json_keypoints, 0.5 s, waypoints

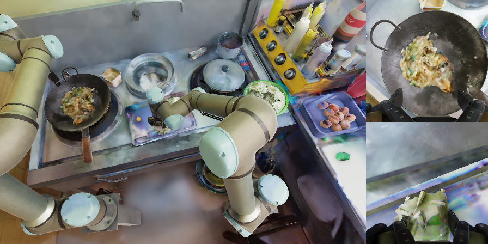R 407 55 37, 1 0 -100, 15 99 0, 60. L 577 549 291, 0 -1 -100, -64 -77 0, 87. Camera -105 -26 1051, 47 -3 -88, -9 -100 -2
{"right": {"points": [406.0, 55.5, 156.7, 401.0, 15.8, 36.7, 412.7, 95.0, 36.7]}, "left": {"points": [576.6, 549.7, 411.3, 542.9, 507.8, 291.5, 610.8, 590.3, 291.1]}}

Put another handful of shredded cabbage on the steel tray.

{"right": {"points": [406.3, 55.4, 219.4, 401.1, 14.7, 99.7, 413.2, 94.1, 99.1]}, "left": {"points": [576.8, 549.6, 411.1, 542.8, 507.5, 291.3, 611.0, 590.5, 290.9]}}
